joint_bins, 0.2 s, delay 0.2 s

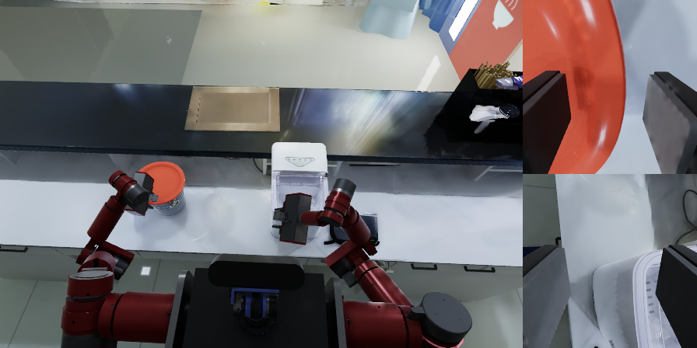R joints 158 -113 55 91 -146 115 -20, 336 -50 357, 35 46 -81, 93 -12 34, 46. L joints -117 -65 116 -112 -31 111 60, 462 469 208, 23 -1 -97, -97 9 -23, 39. Camera -92 -16 1285, 55 3 -84, 4 -100 -1

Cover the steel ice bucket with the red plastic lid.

128 128 128 128 128 128 128 147 119 128 126 125 122 139 126 130
